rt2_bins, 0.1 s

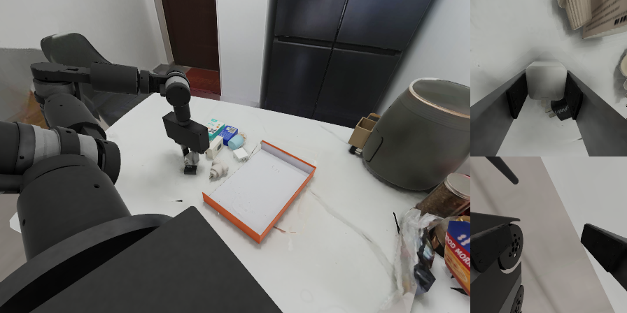R 259 -404 -429, 23 3 -97, 6 -100 -2, 86. L 369 597 20, 0 0 -100, 26 -97 0, 39. Base. Head 50 46. Camera 123 60 607, 45 53 -72, 76 -65 0

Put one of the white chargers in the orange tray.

0 128 128 128 128 128 128 0 127 130 140 129 129 129 173 128 128 128 128 128
